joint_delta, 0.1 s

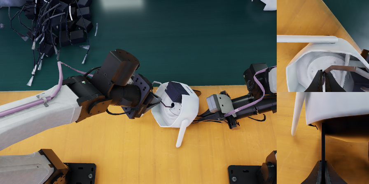R joints 2 103 30 -33 -63 -108, 163 -125 41, -15 89 -44, 99 17 0, 3. L joints -43 80 39 -12 21 -92, 201 4 103, 15 -65 -75, 61 -53 58, 3. Camera -12 -15 690, 37 11 -92, 2 -99 -11

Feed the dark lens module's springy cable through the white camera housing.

R500500500500500500497 L447489557379372437497
